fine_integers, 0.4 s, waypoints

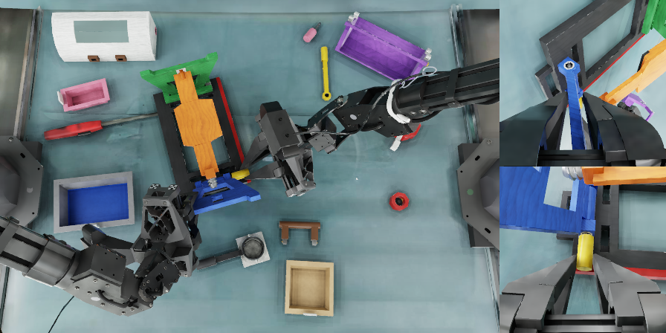R 38 3 33, -30 75 -59, 93 36 -2, 13. L -25 100 68, 72 -22 -65, 69 15 71, 13. Camera -155 2 783, 26 0 -97, 1 -100 0
3826,269,3295,-13010,-18770,-6335,1320,-2534,9985,6776,16009,16903,4749,1290

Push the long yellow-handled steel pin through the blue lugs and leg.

5469,-3,3194,-13399,-18614,-6518,3240,-2523,9981,6773,16008,16907,4748,1242
